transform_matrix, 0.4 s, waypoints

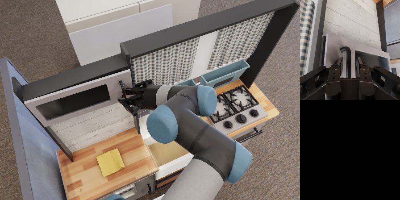R 428 -101 411, 68 54 -50, -63 78 0, 28. Camera 14 -7 1034, 50 -22 -84, -41 -91 -1
matrix: -0.392 -0.625 0.675 0.428 -0.315 0.780 0.540 -0.101 -0.865 -0.001 -0.502 0.411; gripper: 0.028

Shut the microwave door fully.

matrix: -0.389 -0.628 0.674 0.442 -0.316 0.778 0.543 -0.103 -0.865 -0.002 -0.502 0.412
